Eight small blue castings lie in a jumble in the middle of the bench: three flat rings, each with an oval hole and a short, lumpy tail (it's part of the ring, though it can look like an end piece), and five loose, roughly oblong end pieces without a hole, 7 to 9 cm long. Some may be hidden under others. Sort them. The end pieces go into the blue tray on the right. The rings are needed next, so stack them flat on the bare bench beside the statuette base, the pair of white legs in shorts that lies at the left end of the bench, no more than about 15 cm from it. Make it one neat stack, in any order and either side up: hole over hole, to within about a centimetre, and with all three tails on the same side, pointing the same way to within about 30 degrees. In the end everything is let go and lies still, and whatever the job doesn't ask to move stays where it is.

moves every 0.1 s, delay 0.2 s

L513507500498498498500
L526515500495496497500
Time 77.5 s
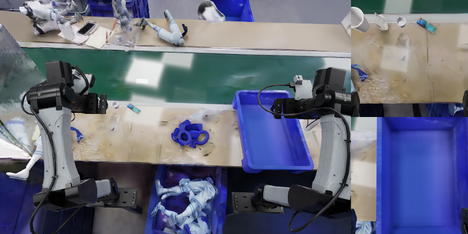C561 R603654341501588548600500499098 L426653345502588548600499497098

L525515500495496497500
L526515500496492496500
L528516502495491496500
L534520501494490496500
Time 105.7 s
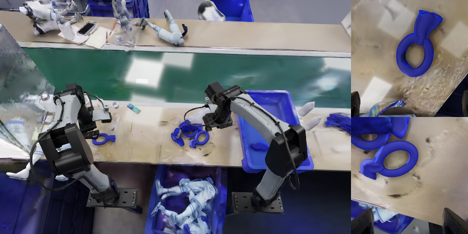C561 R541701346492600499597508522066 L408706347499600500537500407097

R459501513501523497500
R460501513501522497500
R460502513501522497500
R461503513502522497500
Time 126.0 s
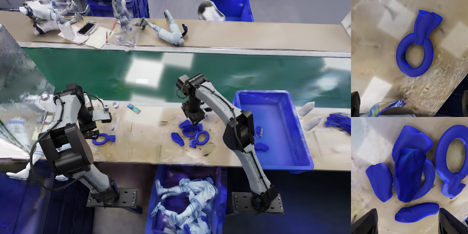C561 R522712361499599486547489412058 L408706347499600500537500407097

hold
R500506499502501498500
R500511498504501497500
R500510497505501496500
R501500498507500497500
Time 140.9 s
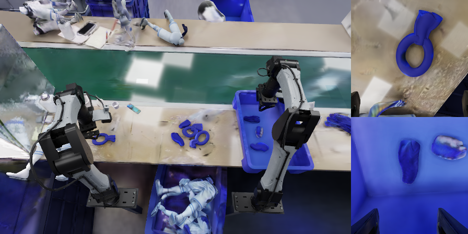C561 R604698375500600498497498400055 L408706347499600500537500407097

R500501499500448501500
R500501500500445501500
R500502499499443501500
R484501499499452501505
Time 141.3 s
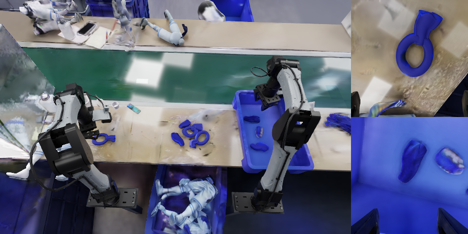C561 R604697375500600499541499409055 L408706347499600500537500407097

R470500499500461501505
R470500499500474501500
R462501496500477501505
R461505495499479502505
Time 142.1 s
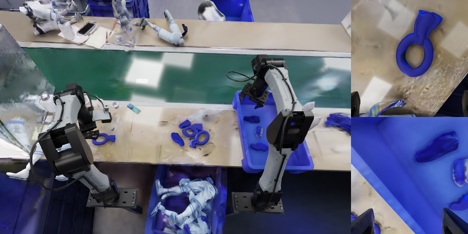C561 R587695374501600500587500450067 L408706347499600500537500407097

R459507495498481502506
R458507496498481502506
R462507497499483502500
R459508498499482502505
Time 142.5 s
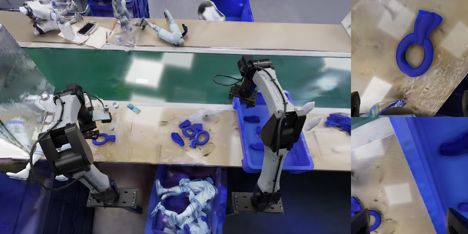C561 R574695373500600501595500468075 L408706347499600500537500407097

R457508500499481502505
R460509501499482502500
R458514501498481501506
R458521499496481501506
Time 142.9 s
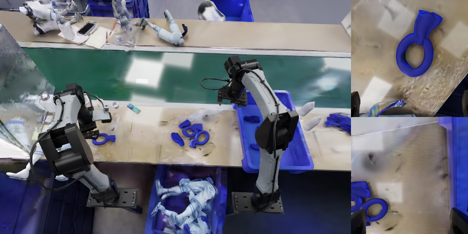C561 R561692373499600505599502487080 L408706347499600500537500407097

R461524499495482500500
R459525498495482500505
R458525499496481500505
R461525499496482500500
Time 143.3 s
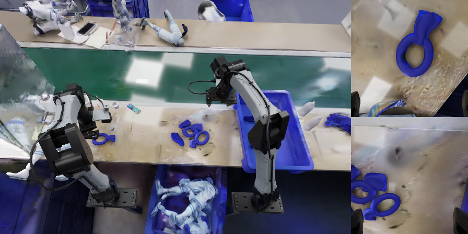C561 R549694372498600506600502505087 L408706347499600500537500407097

R460527498496481499506
R459529498496480499506
R463529498496482499500
R462533497496481498500
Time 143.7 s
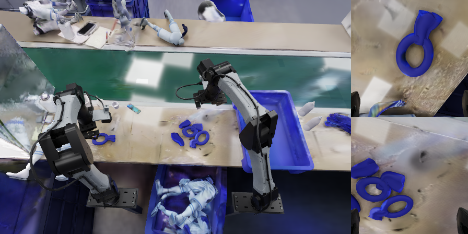C561 R536696372496600508597502524095 L408706347499600500537500407097

R461534498496481498500
R464534497496482498500
R469537497496483498500
R476537497496484498500
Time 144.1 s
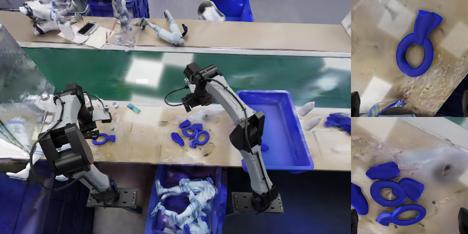C561 R524700372495600508591501542095 L408706347499600500537500407097

R480536499497486498500
R482535500497488498500
R484533499497489498500
R488530499496492498500
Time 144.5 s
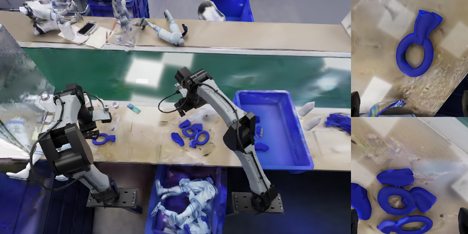C561 R518705371495600508584500554095 L408706347499600500537500407097

R492529499496495498500
R494529498495497498500
R495531497494498497500
R495534496494499497500
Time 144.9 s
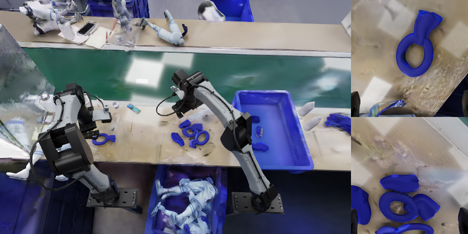C561 R516707371495600508581499559095 L408706347499600500537500407097

R495535495494499497500
R496532494494499497500
R498532493493499496500
R499531493493499496500
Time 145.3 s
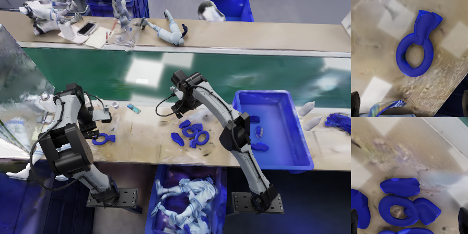C561 R515709372495600508581499559095 L408706347499600500537500407097

R499530493493499497500
R498528493494499497500
R498527493494499497500
R499525494494499497500
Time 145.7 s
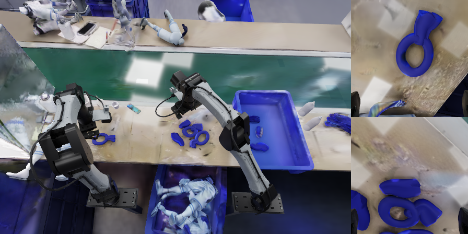C561 R515710371496600507581499559095 L408706347499600500537500407097

R499519495495499498500
R500508498
hold
R499496500
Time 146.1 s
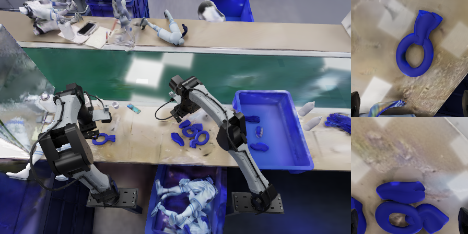C561 R515717370500600502580499560095 L408706347499600500537500407097

R499497500
R498497501
R499497501
R499497501
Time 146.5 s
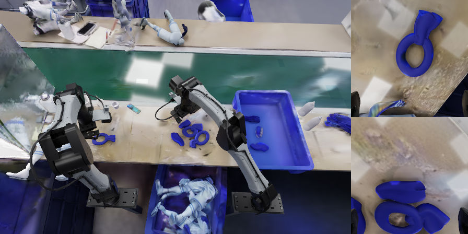C561 R515717370500600501580499560095 L408706347499600500537500407097

R499497501
R499497501
R500498501
R500498501
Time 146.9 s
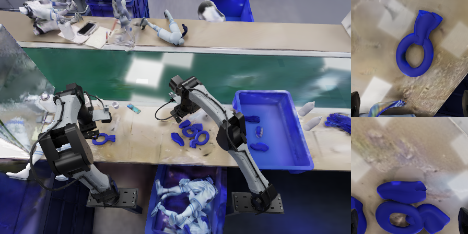C561 R515717370499600502580500560095 L408706347499600500537500407097

R499509497500501500500
R497518494499501499500
R498523489497501497500
R498513490498501498500
R498512493
R501514495
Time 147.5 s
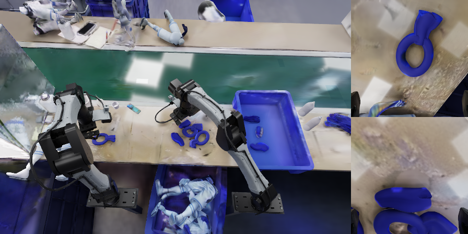C561 R514723368500600500579500561095 L408706347499600500537500407097

R502512496
R502508496
R501506497
R502506497
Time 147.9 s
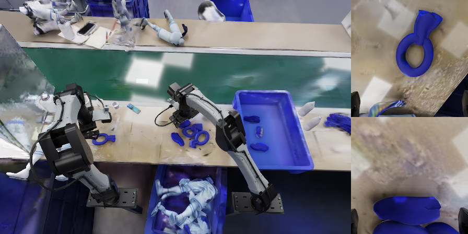C561 R514728368501600499579500561095 L408706347499600500537500407097

R501505497
R501504497
R501501497
R501499497
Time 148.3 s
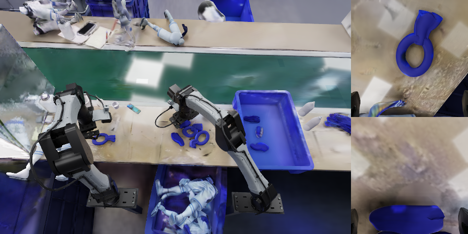C561 R514731368501600499579500561095 L408706347499600500537500407097

R501498497
R501498497
R501498497
R500496498
R500496499
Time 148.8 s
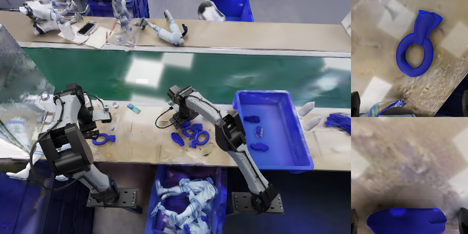C561 R514732367501600499580500560095 L408706347499600500537500407097

R500496500
R500496500
R500496501
R500496501
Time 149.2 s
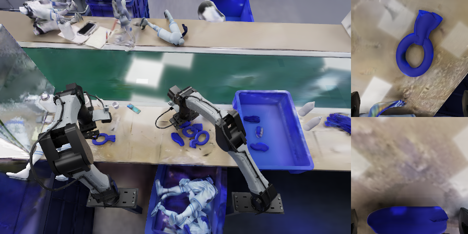C561 R514732367501600498580500560095 L408706347499600500537500407097

R500497502
R500497502
R500498502
hold
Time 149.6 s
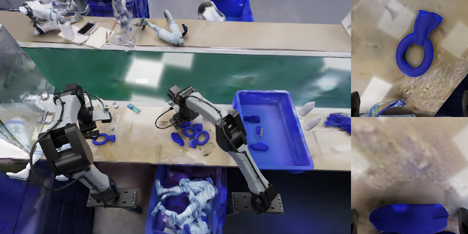C561 R514731367501600499580500560095 L408706347499600500537500407097

hold
R500499501500500500460
R500499501500500500460
R500499501500500500460
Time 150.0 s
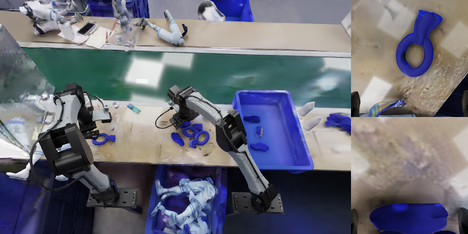C561 R514731367501600499580500560076 L408706347499600500537500407097

R499499501500500500460
R499499501500500500460
R499499502500500501460
R499496502
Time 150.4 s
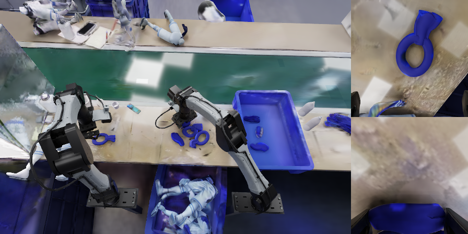C561 R513730367501600500580500560068 L408706347499600500537500407097

R499491502
R501483502
R505480501
R515474497
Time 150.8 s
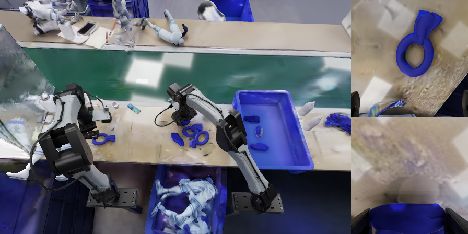C561 R513725368500600501580500560068 L408706347499600500537500407097

R520464497
R526455497
R531450498
R523467500
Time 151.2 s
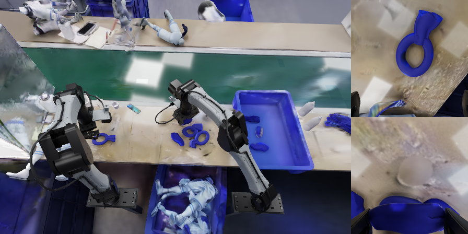C561 R517715365501600498580500560068 L408706347499600500537500407097

R513486501
R506501500
R504505499
R504505500
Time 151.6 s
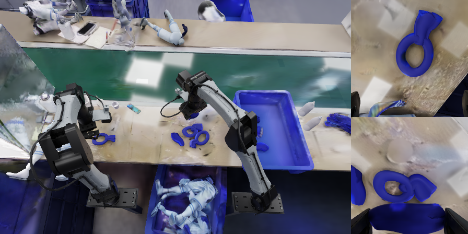C561 R522706366499600501580500559068 L408706347499600500537500407097

R504505500
R504505500
R503505500
R502505500
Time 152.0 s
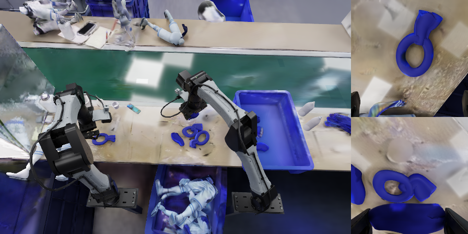C561 R522706366500600501580500560068 L408706347499600500537500407097

R501505499
R500505499
R500505499
R501504498
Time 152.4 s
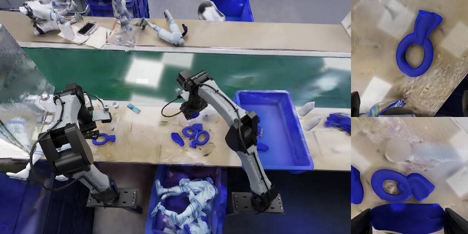C561 R523706366500600501580500560068 L408706347499600500537500407097

R501504498
R501504498
R500504499
R500503499
R500503499
R500502499
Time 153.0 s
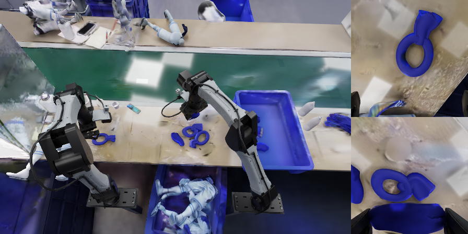C561 R523706366500600500580500560068 L408706347499600500537500407097

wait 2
R513498493500503499490
R525494486500506499490
R532483484503508500490
R533464488508510503490
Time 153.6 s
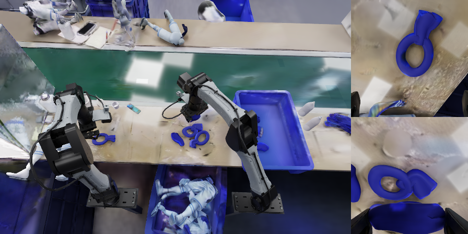C561 R527712362505600493581500559068 L408706347499600500537500407097

R532459488510510504490
R534464486509510503490
R526474490507508502490
R527478490506508501490
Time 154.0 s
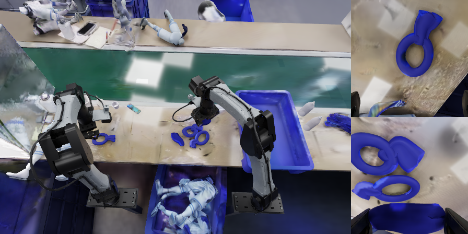C561 R539706356503600495586500551068 L408706347499600500537500407097

R529479488506509501490
R535477485507510501490
R527476491508508502490
R527478491508508501490
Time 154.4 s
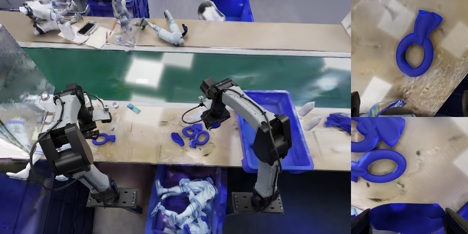C561 R550703350503600494590500543068 L408706347499600500537500407097

R530482488507509501490
R536483484507510500490
R528483490507508501490
R528484490508507500490
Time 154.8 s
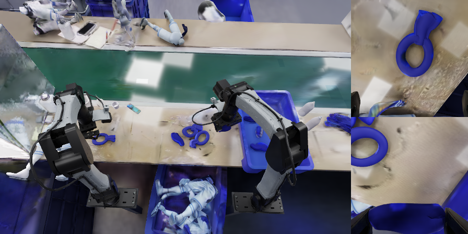C561 R560701345502600495594500535068 L408706347499600500537500407097

R531487487507508500490
R537487483506509500490
R529486490507506500490
R528488489507505499490
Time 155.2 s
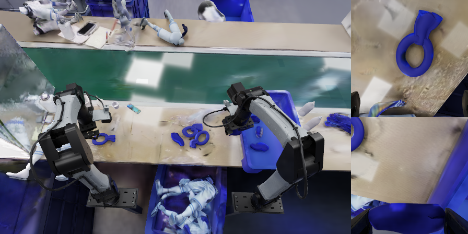C561 R571699339501600496597500525068 L408706347499600500537500407097

R531491486506505499490
R537492483506507499490
R529491490507505499490
R529493489507504499490
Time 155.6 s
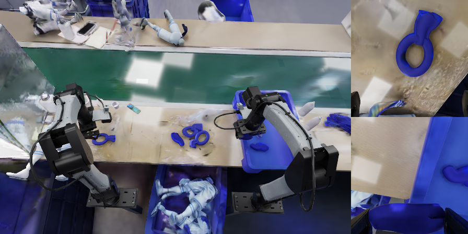C561 R581698334500600497599500516068 L408706347499600500537500407097

R532496487506505498490
R537497483506506498490
R528495489506504498490
R526503490506503498490
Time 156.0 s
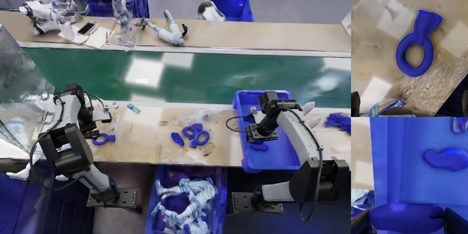C561 R592699328500600498600500506068 L408706347499600500537500407097

R527512490505504498490
R531518486504506498490
R522511490504503498490
R515516494504501498490
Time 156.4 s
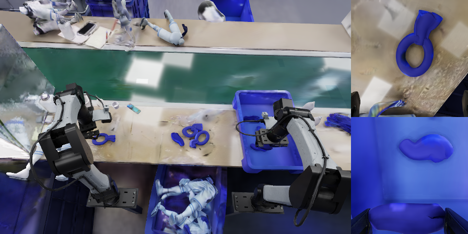C561 R602704324500600500600500497068 L408706347499600500537500407097

R512524498505500497490
R511533496504501498490
R508523496503500498490
R505524498
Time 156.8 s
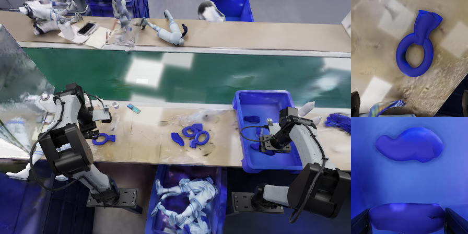C561 R606714322501600502600500494068 L408706347499600500537500407097

R504530502
R502529500
R501525498
R502520502
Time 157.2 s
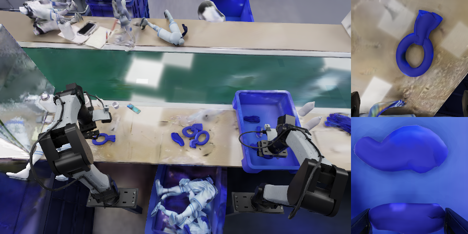C561 R607724321501600503600499494068 L408706347499600500537500407097

R502512503501500499524
R502505501501500499524
R503499503502500499519
R503498504
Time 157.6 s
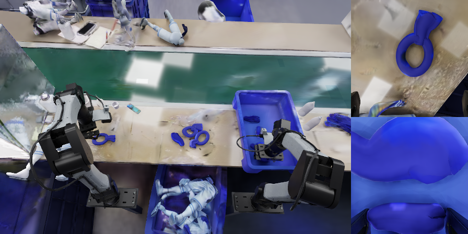C561 R607729320500600502600500494090 L408706347499600500537500407097

R502498504
R502498505
R503483507
R503468508
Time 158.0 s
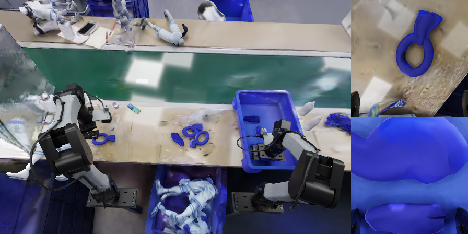C561 R607730320501600502600499494090 L408706347499600500537500407097

R503447512503499498500
R504432519507500497500
R493428521508496496500
R482430521507492497500
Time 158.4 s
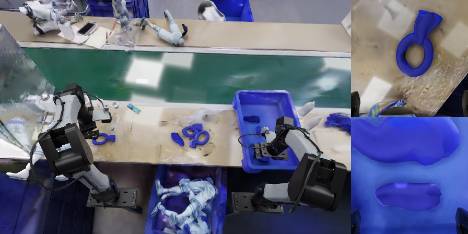C561 R607718319499600498600501494090 L408706347499600500537500407097

R471447522506489497500
R467462522506488497500
R464472519504488498500
R475480513503493498500
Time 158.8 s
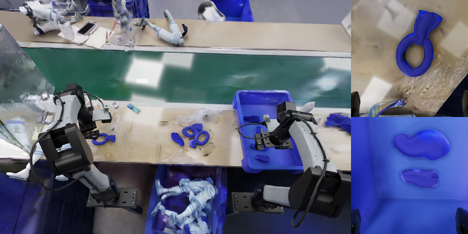C561 R598701325500600501600500508090 L408706347499600500537500407097

R474486514503493498500
R469491514501491498500
R461491517501488498500
R472491514502492498500
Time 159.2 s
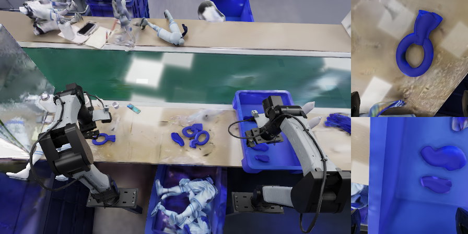C561 R587698327500600501598499521090 L408706347499600500537500407097

R471491513502492499500
R467492514502491499500
R460493517502488499500
R471493513502492499500
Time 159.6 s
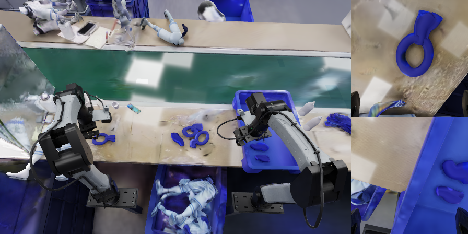C561 R576698330500600500594500534090 L408706347499600500537500407097

R470493514502492499500
R465493516503490500500
R457495517502487500500
R469495513502491500500
